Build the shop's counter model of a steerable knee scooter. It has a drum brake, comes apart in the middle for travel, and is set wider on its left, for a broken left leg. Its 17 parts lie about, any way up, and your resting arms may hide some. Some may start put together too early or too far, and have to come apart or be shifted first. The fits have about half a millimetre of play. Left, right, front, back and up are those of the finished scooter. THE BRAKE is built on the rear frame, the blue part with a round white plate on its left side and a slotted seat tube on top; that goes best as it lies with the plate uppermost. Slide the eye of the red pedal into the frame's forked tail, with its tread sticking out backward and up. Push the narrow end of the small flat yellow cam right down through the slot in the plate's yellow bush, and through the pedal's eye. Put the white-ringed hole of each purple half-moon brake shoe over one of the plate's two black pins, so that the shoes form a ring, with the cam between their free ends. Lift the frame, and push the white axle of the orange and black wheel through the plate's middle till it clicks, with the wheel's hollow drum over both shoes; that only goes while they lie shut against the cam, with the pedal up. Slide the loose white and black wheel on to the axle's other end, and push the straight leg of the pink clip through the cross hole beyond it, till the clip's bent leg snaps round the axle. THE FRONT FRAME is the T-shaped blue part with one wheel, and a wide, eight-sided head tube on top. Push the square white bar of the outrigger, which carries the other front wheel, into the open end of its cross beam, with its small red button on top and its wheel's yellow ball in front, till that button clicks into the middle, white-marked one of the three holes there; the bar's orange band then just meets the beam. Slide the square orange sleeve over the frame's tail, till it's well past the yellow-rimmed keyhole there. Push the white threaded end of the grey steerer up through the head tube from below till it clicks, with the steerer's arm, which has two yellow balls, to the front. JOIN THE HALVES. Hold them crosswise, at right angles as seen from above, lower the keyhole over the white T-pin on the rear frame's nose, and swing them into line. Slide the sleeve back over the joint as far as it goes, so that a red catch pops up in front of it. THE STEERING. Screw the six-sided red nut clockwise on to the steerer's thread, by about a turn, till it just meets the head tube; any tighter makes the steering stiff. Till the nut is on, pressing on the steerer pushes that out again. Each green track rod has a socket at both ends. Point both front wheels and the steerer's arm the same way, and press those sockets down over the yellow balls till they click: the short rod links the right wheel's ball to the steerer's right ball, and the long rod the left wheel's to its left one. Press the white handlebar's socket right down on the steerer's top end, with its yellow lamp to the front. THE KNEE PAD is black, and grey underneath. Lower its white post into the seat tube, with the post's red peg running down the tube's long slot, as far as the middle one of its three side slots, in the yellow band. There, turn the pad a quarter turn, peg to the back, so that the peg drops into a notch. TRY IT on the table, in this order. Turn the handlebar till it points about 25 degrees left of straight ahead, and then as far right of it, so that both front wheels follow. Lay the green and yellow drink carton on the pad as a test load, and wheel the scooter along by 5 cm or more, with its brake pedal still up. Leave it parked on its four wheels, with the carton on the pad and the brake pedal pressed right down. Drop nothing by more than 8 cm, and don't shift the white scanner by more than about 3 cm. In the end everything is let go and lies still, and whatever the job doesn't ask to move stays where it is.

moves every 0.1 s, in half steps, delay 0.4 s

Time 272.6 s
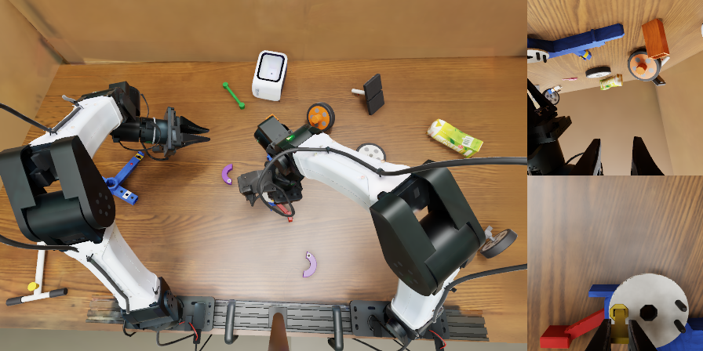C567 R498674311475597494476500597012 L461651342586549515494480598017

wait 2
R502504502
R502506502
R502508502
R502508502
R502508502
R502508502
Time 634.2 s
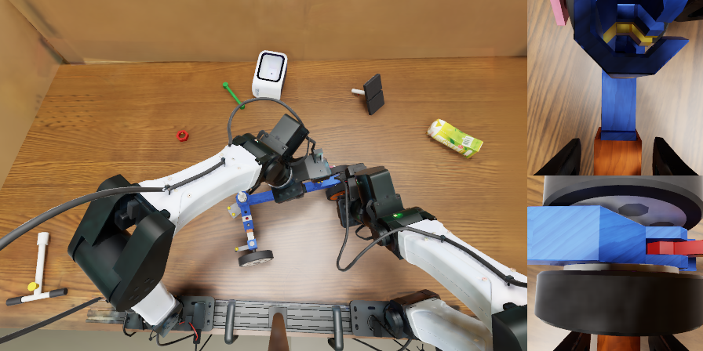C567 R543678308484587547597504525037 L513669314539592507522498402042

R491462526510500504500 L507474512504500496500
R495458516508500504500 L500466510
R502454496 L486462499
R505448486504500502500 L478452495502500498500
R504454490 L480448497
R502464500 L486450503506502494500
R500472504504500502500 L488458505506502494500
R500478500 L488466505504502496500
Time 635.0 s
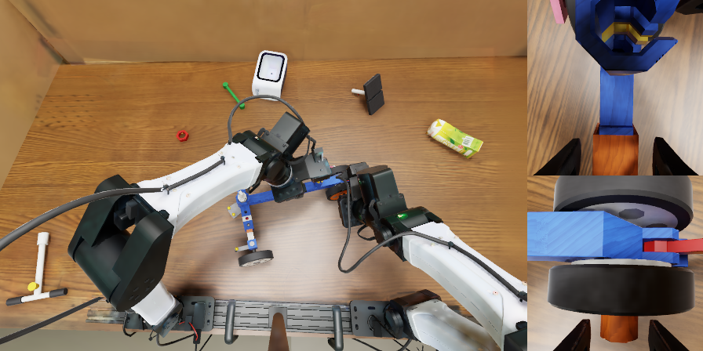C567 R544673305484587546597504525037 L511667313537593504522496403042

R498480508 L494466508506502494500
R497478514506500502500 L499464512508500492500
R497482514 L501464514510500492500
R497482514 L501464514510500492500
R497480514506500502500 L499466514508500492500
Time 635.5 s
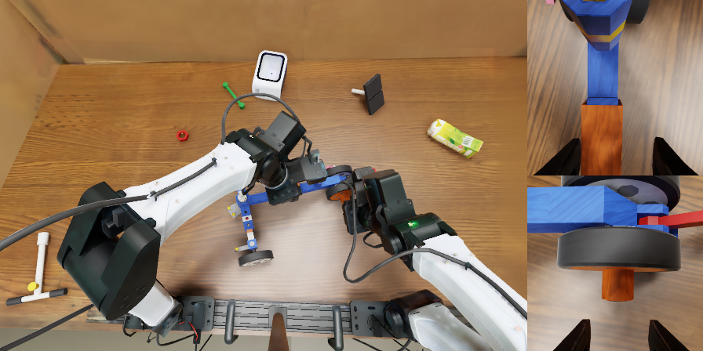C567 R545671302485587546597504525037 L509665311535594503522495403042

R497480514506500502500 L501472512508502492500
R497484512 L500484506504502496500
R498490508 L502494500
R500496504
hold
